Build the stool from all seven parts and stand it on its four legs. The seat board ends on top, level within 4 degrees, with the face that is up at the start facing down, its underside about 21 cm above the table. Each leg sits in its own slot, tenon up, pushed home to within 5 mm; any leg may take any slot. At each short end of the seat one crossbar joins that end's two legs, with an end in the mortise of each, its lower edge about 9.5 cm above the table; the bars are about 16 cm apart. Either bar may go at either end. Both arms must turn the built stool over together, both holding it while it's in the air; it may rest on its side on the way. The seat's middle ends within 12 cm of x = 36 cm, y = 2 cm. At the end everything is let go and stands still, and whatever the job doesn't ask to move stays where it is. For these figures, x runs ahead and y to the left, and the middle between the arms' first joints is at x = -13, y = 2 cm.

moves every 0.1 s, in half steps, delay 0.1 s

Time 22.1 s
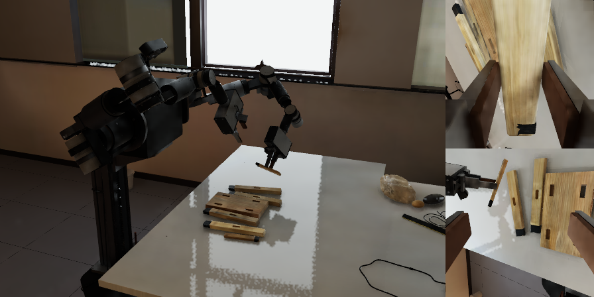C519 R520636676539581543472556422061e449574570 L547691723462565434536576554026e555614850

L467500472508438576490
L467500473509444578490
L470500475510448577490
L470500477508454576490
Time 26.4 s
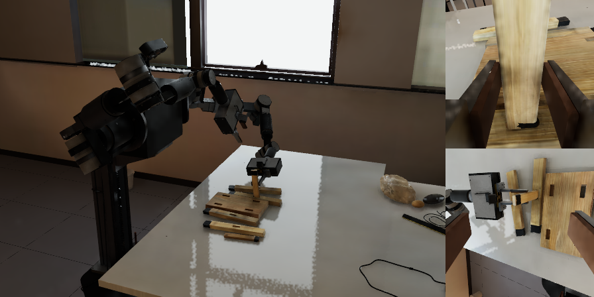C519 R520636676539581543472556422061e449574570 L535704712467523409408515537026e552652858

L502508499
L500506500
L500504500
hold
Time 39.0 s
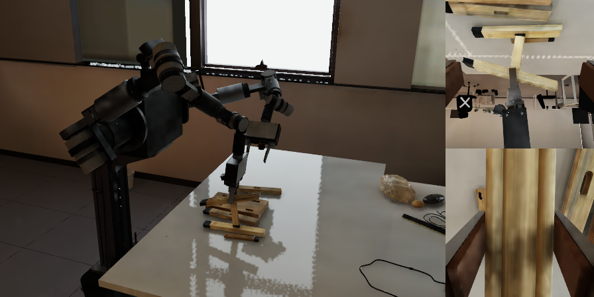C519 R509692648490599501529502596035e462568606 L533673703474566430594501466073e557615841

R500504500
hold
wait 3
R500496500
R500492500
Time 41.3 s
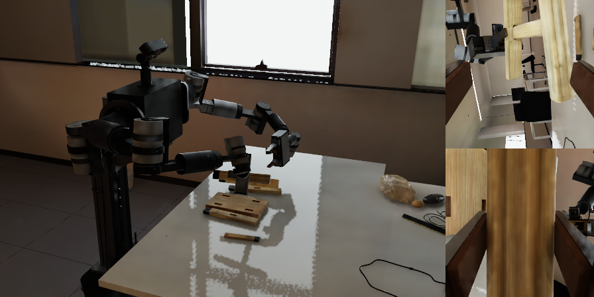C519 R522674664507536593508407535035e450621550 L548675711450502413506600499062e551660853

R526506531548504487490e503636508 L503502503500500513500
R526508531538504488490
R525506529527502492490
R522506526518502496490
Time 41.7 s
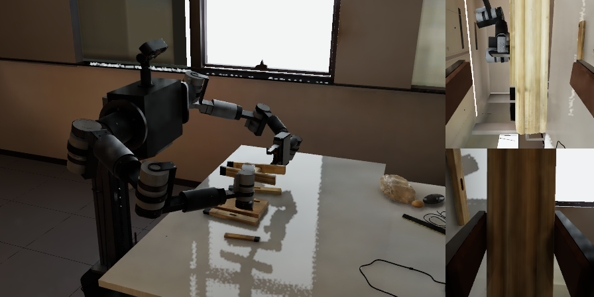C519 R528675671512505599500400505035e451646551 L548675712450500413500600499062e550662853

R515504518508500499490
R508504512
R505500509
R503500503
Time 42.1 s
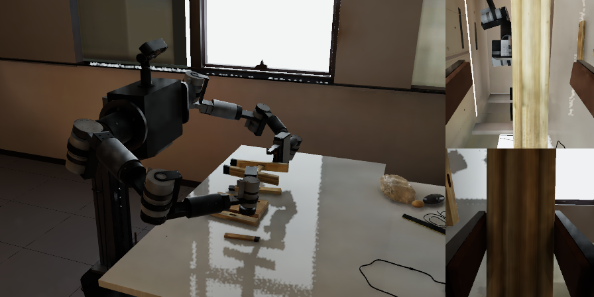C519 R530676674511502599500400502035e453652555 L548675712450499413500600499062e550662853

hold
hold
hold
hold
L495502493500500500491
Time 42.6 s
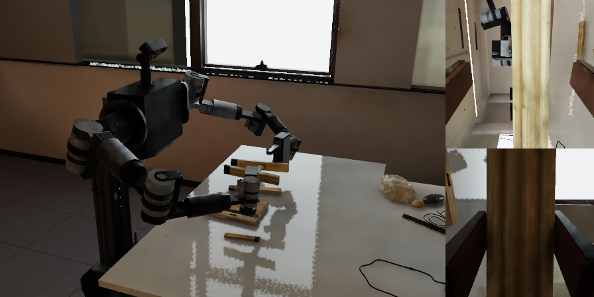C519 R531676674511502599500400502035e453652555 L548675712450499413500600499062e550662852

L492504488500500500491
L483508476498500501495
L477510466496498501500
L473508461
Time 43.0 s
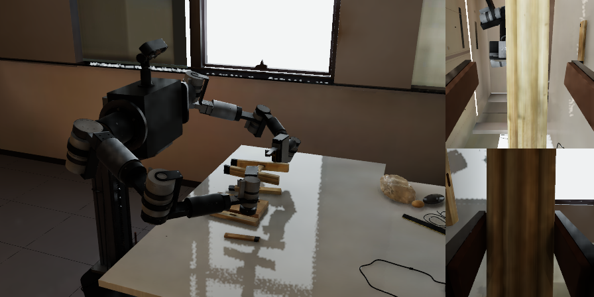C519 R531676674511502599500400502035e453652555 L545677707451498413500600498054e550664850

L473506461499500503500
L477502466
L481500471
L490498482498500501460
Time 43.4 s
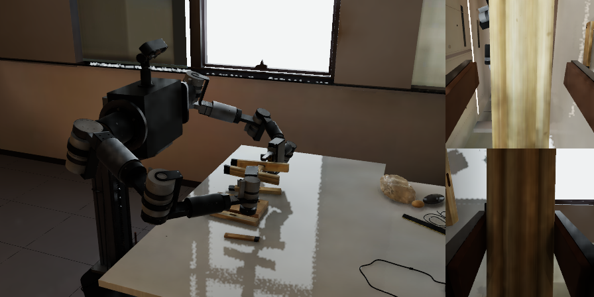C519 R531676674511502599500400502035e453652555 L540678699452497413498600498054e550667845

L495498493498500501460
L499500496500500500466
L499500498499500498466
L498500501500500500466
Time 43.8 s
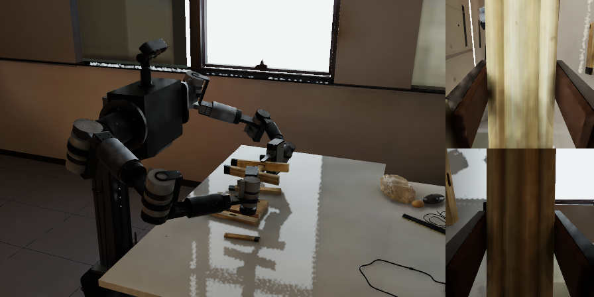C519 R531676674512502599499400502035e453652555 L540677698452497413498600497035e550667844

hold
hold
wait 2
R500500500501502497490 L500500500499500498490
R500500500501502496490 L500500500498500494490
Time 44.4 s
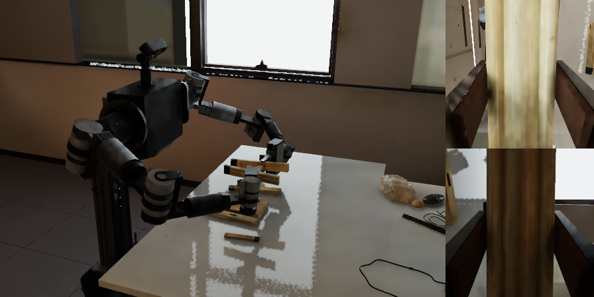C519 R531676674512502599499400502035e453652555 L540677698452497412499600497035e550667844

R498500501495500485490 L500500500494500483490
R498500501489500474490 L502500499491502474490
R500500500483500459490 L502500499486502460490
R498500501479500448490 L502498499480502450490
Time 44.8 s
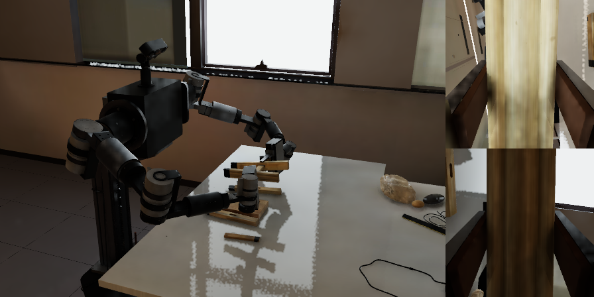C519 R531676674513507599479403510035e452651553 L540678698451500413519598489035e550667844

R498502501477500442490 L502500499477502442490
R499504498476500438490 L501502497478500438490
R499506498475500437490 L502502499478500438490
R500508500475500437490 L502504499478502438490
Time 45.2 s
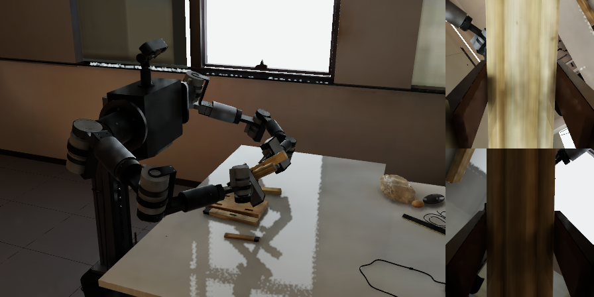C519 R531677674519518597438426526035e450648551 L541678698452508413560575474035e550667844

R500510500475500437490 L502508499478502438490
R499510498476498438490 L502508499479502440490
R499510498479498448490 L502508499481500447490
R502510499482500455490e492490490 L502508499484500455490
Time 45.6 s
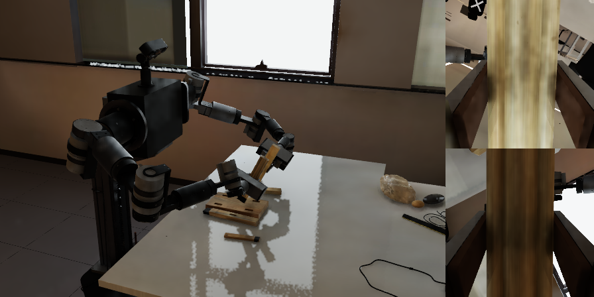C519 R531679673528524593413466535035e448647548 L541680698457515411586536464035e549668846

R500508500489500470490e495490493 L500506500489500470490
R497506499494500483490 L500504500492500484490
R499504498497500491490 L500504500497500492490
hold
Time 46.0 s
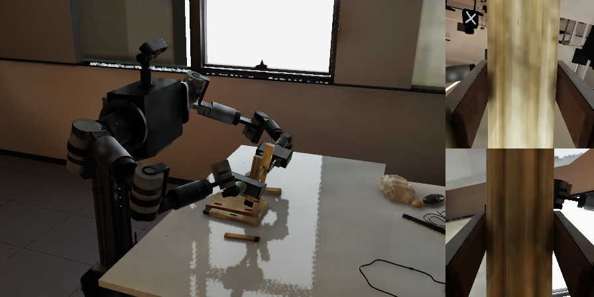C519 R531681673532525591409482537035e447646548 L542681698459517410591520463035e548670847

hold
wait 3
R500502500 L500502500
R500504500 L500504500
R498508501 L500506500499502498490
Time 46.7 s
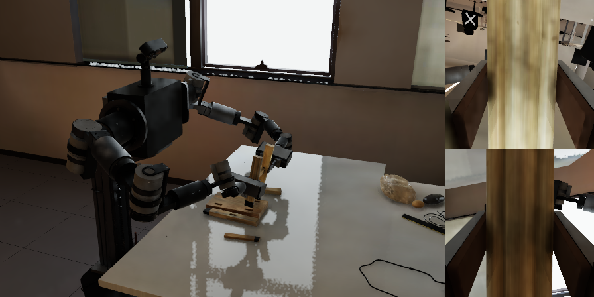C519 R531681673532525591409482537035e447646547 L542682698459517410591520463035e548670847

R498512501500502500490 L499510503
R500512500 L499510503
R498508501 L500506500
R498508501 L500508500
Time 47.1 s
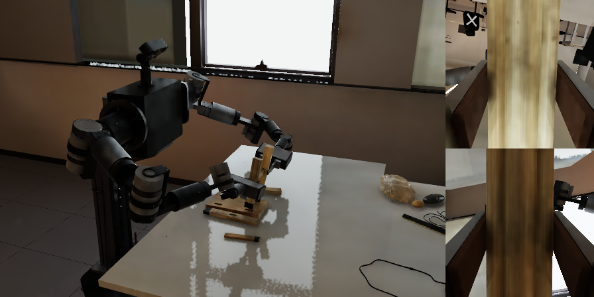C519 R531683673533525591409482538035e446647548 L541683698459517411590520462035e547671847

R500510500 L500510500
R500508500 L498508501
R498506501 L498506501
R502504499 L502504499
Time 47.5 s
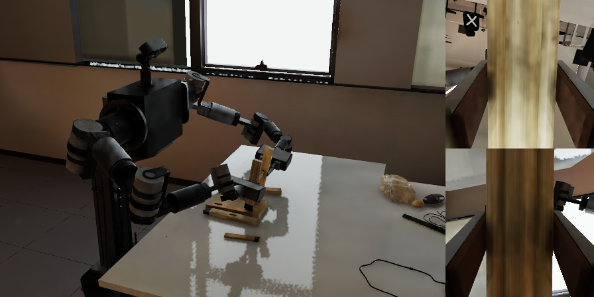C519 R531685673533525591409482538035e446649548 L541685698459517411590520462035e547672846

R506504498503500501490 L506502498
R508502497 L509502497
R509502497 L511502496
R504504499499500498490 L504504499
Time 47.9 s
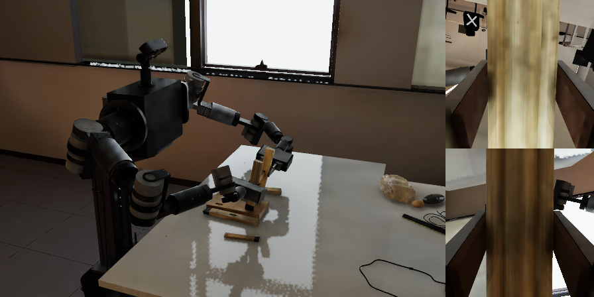C519 R532685673533524591409481537035e446650548 L543685697458517411590520462035e547673846

R498504501499502496490 L498504501497500497490
R494506502498502494490 L494506502494500496490
R492508503500500494490 L492508503496500495490
R494506502 L494506502
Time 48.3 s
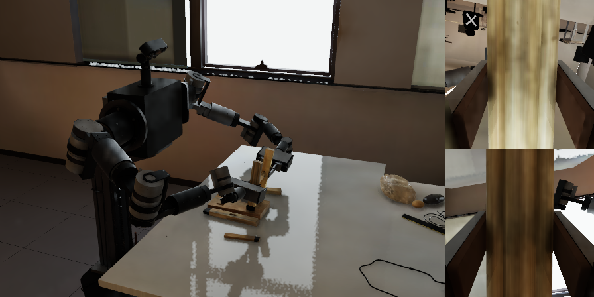C519 R532686673534524591409486538035e446651548 L542686698459516410591516461035e546674846

R496504501
hold
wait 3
R498504501499500498490 L498506501497500499490
R496508501499500496490 L494508502497500497490
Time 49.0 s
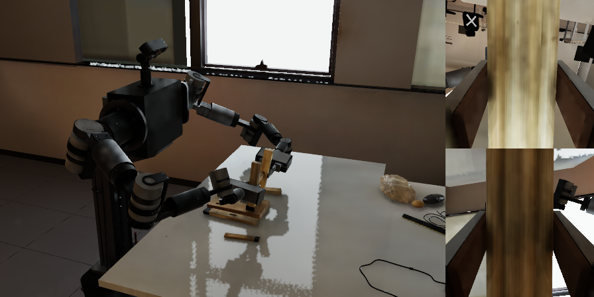C519 R531687673535523591409486538035e445653548 L541687698459516410591515461035e545675847

R492512503500500494490 L493512505496500495490
R491516503502500493490 L491516505494500496490
R494510502 L494510502
hold
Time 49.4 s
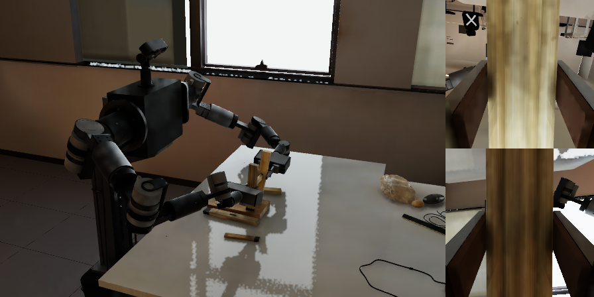C519 R530689674535521591408490538035e444656548 L540689699459514410591511461035e544678847

R506496498 L506498498
R513494495 L511494496
R532496489 L532494489499498498490
R549498483499498498490 L549498483
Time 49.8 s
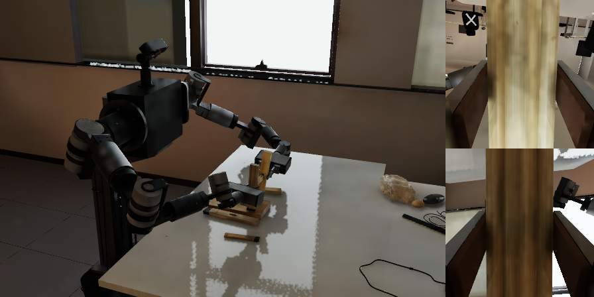C519 R533689672535522591408490538035e445657549 L543689698460514409591512461035e544677845

R565498479 L562500478500498500490
R576498475500498500490 L572498475500496500490
R578498474 L575498473
R578498474500498500490 L575498473500498500490
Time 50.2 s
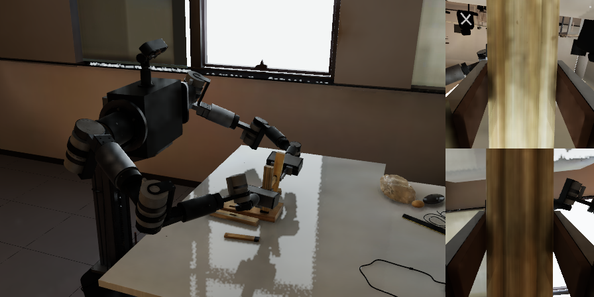C519 R548689667534522592407490536035e451659556 L558689693461514409592512463035e547675836

R578498474 L575498473502496499490
R579496476499498498490 L571498473
R564498482 L560498477
R550498486 L548498481499498498490
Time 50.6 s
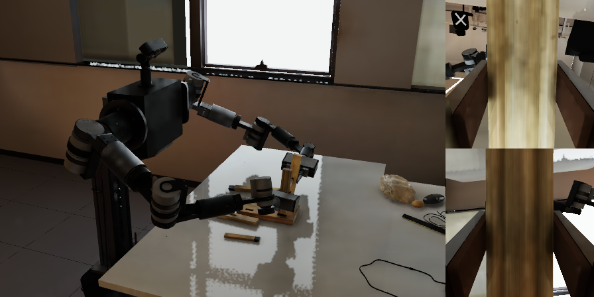C519 R564689662532522592407490535035e460659565 L573689687463515408593512465035e548672825

R529498492502498499490 L528500490
R514498497e514490516 L513500493
R506504500e506494506 L504504499498500501490
R500510500 L500510500
